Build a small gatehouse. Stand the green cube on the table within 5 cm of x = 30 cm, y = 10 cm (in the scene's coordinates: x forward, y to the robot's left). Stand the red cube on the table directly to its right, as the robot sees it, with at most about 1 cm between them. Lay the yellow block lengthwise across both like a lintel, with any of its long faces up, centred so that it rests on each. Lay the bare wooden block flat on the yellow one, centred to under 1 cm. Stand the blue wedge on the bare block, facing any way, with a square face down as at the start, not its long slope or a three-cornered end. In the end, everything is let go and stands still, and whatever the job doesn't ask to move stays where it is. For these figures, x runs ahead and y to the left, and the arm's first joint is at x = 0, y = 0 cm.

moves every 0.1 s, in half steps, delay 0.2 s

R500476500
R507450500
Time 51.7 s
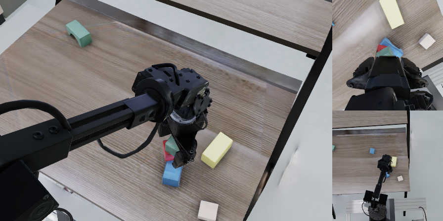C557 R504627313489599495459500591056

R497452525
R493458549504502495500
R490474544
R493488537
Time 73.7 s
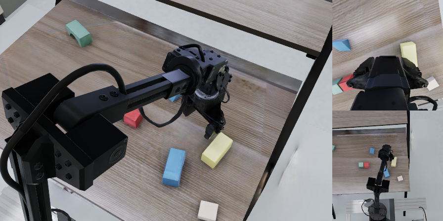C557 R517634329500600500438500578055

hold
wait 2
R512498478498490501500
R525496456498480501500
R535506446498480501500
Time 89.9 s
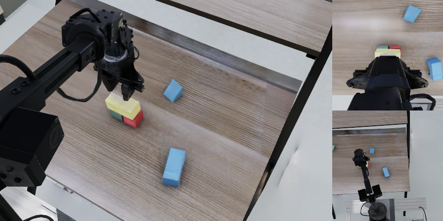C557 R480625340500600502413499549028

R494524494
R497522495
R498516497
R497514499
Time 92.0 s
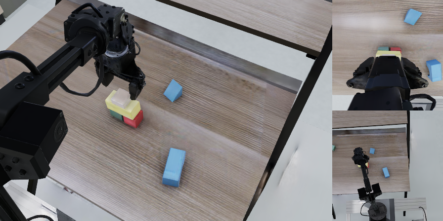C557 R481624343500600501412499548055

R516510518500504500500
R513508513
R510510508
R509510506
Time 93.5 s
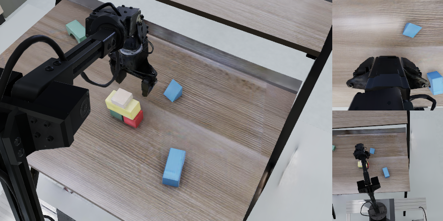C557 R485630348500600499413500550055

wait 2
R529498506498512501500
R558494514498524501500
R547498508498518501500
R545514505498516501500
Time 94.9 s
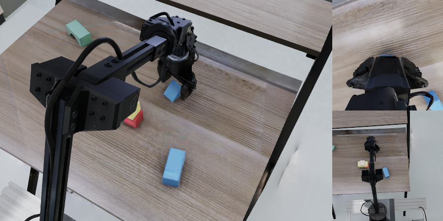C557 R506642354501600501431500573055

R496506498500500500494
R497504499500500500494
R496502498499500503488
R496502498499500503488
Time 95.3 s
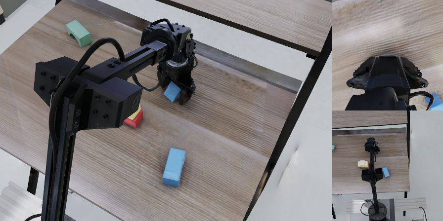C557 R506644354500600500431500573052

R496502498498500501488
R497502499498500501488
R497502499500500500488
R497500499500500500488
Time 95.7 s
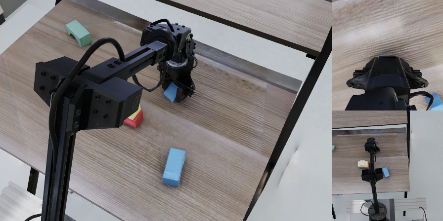C557 R505644354500600500431500573034

R497500499500500500488
R499500498500500500494
R500500500500500500494
R503472505502500499494
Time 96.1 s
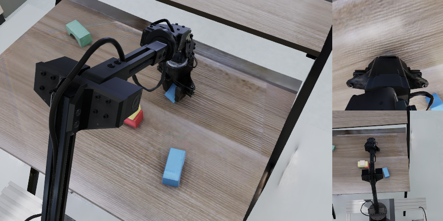C557 R505645354500600500431500573029

R505446509503500498504
R506430506
R506420506505500497500
R505448504
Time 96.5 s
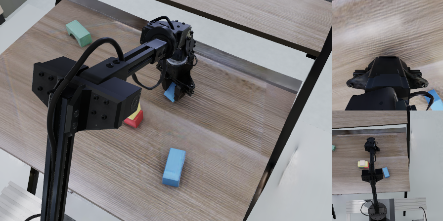C557 R505643353499600498431501573029

R505478504
R502490503
R501494502
R503494501
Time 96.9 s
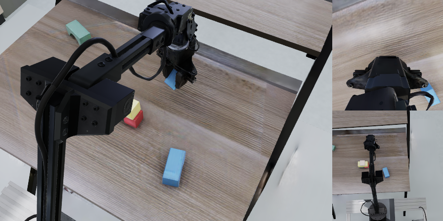C557 R505633354500600501431499573029

R504494502
R501494502
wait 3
R478482490498490501500
R454466479497480499500
R445456472499478498500
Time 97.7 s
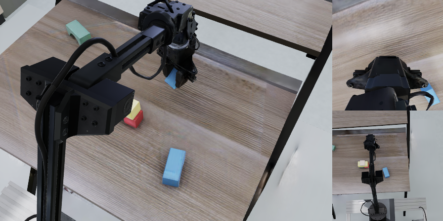C557 R505632354500600501431499573029

R437460471500476500500
R441464468499476498500
R440472467499478498500
R440478471502478499500
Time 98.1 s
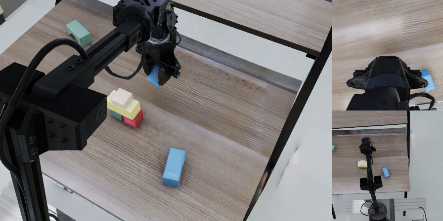C557 R495624349499600500423499564029

R445484475502480499500
R467492485502488499500
R477506489502490499500
R477514489501490497500
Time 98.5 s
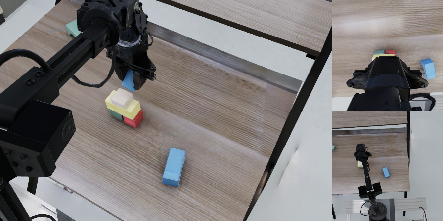C557 R485620343499600500416499554029

R475514487499490498500
R481510493502490499500
R492512498
R497514499500498500500
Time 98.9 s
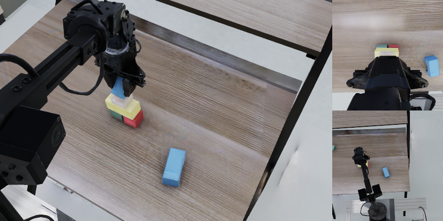C557 R481622340499600499413500550029

R499516498
R497520499
R498520501
R499516498
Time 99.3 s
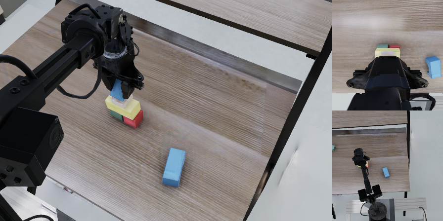C557 R480623340500600500413500549029

R497512499
R498512501
R500510500497498499515
R499508498497496499515
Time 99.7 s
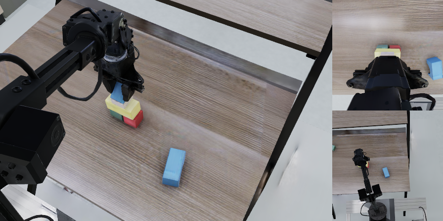C557 R480625340500600500413500549029

R499506498498498501510
R497506499
R497506499
R497504499
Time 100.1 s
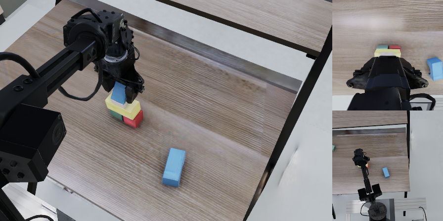C557 R480626340500600500413500549043

hold
hold
hold
hold
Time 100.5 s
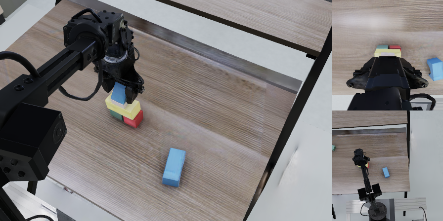C557 R480626340500600500413500549043

hold
R499468498502500499512
R496436498502502499512
R469428479500502500507
R441426466
R437452463
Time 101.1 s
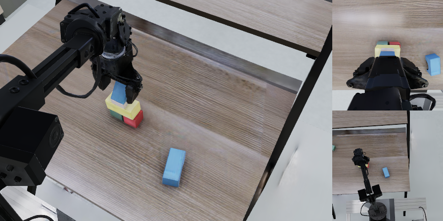C557 R479621339499600497413500549054

R452478471
R463490478
R472492482
R479492485
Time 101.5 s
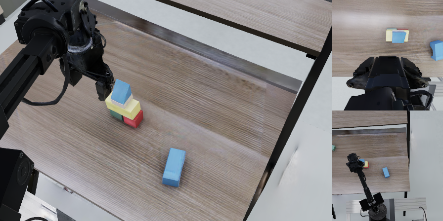C557 R468613333499600499412500548055

R487494490
R488496491
R488498491
R488498491502502499500
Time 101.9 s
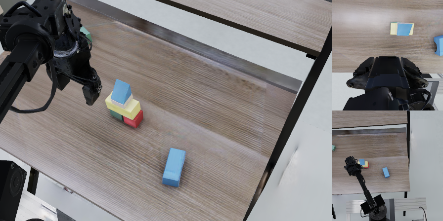C557 R465612331499600500412499548055

R488498491
R489498493
R491498496
R496496498
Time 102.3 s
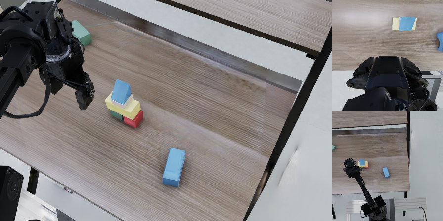C557 R462613329499600498412500548055

R499496498
R501496497
R502496499
R502496499
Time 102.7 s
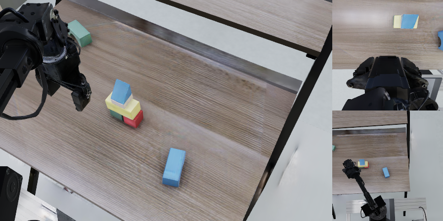C557 R461613329499600498412500548055

R502496499
hold
hold
hold
hold
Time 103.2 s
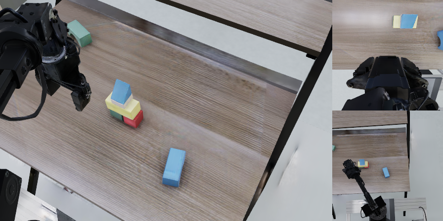C557 R461613329500600499413500549055

hold
hold
hold
hold
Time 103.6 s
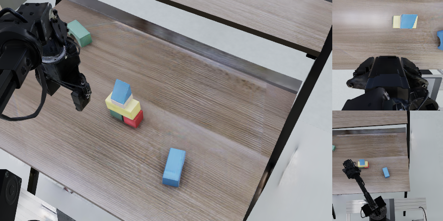C557 R461613329500600499413500549055

hold
hold
hold
hold
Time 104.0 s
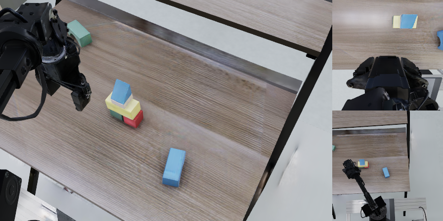C557 R461613329500600499413500549055

hold
hold
hold
hold
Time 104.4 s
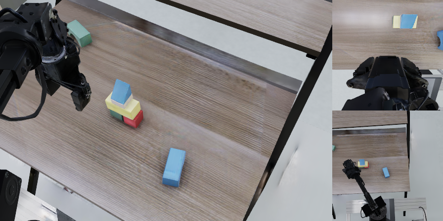C557 R461612329500600499413500549055

done
